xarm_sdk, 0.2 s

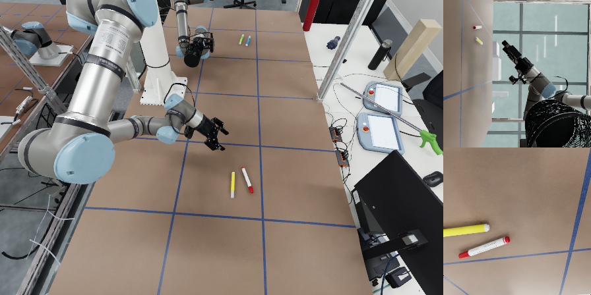R 410 -501 158, 71 -8 -70, 14 99 4, 88. L 202 34 227, -1 -100 3, 0 3 100, 7. Camera 420 -1129 1010, -3 57 -82, 100 6 1
right.set_servo_cartesian([409.6, -501.3, 158.1, 176.8, 45.6, 169.4])
right.set_gripper_position(850)
left.set_servo_cartesian([202.2, 33.6, 227.4, 88.0, 0.0, -0.4])
left.set_gripper_position(63)

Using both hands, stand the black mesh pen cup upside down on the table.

right.set_servo_cartesian([401.5, -455.8, 156.0, 178.3, 42.2, 177.4])
right.set_gripper_position(846)
left.set_servo_cartesian([202.2, 33.6, 227.4, 88.0, -0.1, -0.4])
left.set_gripper_position(1)
